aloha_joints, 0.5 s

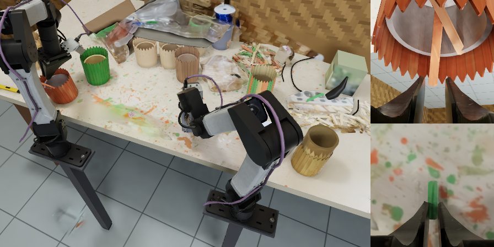R joints 51 83 30 11 15 16, 239 -64 47, 65 40 -65, 49 -87 -4, 8. L joints 26 97 76 -73 -8 53, 217 474 128, -11 10 -99, -45 -89 -4, 19. Camera -362 -270 852, 58 21 -79, 34 -94 0
[0.454, 1.691, 1.334, -1.271, -0.137, 0.922, 0.22, 0.898, 1.455, 0.529, 0.195, 0.266, 0.285, 0.10]

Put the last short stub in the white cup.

[0.454, 1.629, 1.335, -1.290, -0.135, 0.919, 0.40, 0.712, 1.184, 0.623, -0.223, 0.143, 0.151, 0.00]
